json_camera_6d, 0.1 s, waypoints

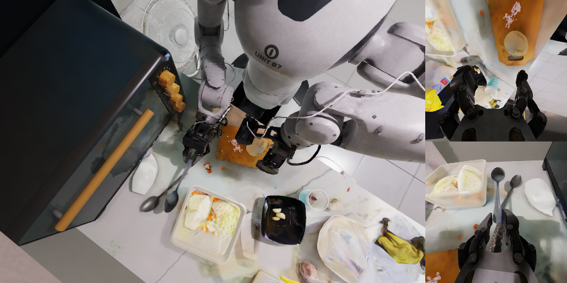R -76 73 709, -35 93 13, -92 -37 14, 19. L 169 40 617, -16 37 91, 40 -82 40, 90. Camera 771, 0 -19 -98
{"right": {"position": [-0.076, 0.073, 0.709], "rotation": [-0.177, 0.074, -0.981, -0.921, -0.365, 0.138], "gripper": 0.019}, "left": {"position": [0.169, 0.040, 0.617], "rotation": [-0.901, -0.433, 0.022, 0.405, -0.821, 0.403], "gripper": 0.090}}

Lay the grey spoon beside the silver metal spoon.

{"right": {"position": [-0.079, 0.097, 0.702], "rotation": [-0.204, 0.106, -0.973, -0.905, -0.400, 0.146], "gripper": 0.000}, "left": {"position": [0.169, 0.040, 0.616], "rotation": [-0.902, -0.431, 0.024, 0.404, -0.822, 0.402], "gripper": 0.090}}
